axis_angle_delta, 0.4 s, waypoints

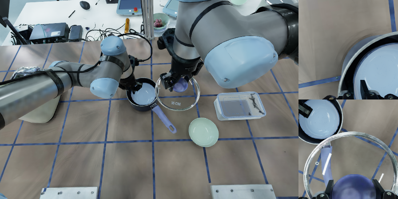R 472 -102 267, -1 0 -100, 43 -90 0, 62. L 558 101 73, -1 -4 -100, -17 -99 4, 14. Camera 223 -14 696, 42 4 -91, -2 -100 -5

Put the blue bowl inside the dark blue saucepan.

right position: 0.0 0.0 0.0; gripper: 2.1
left position: -0.4 0.3 5.3; rotation: 0.20 0.98 0.00 0.1; gripper: 5.5
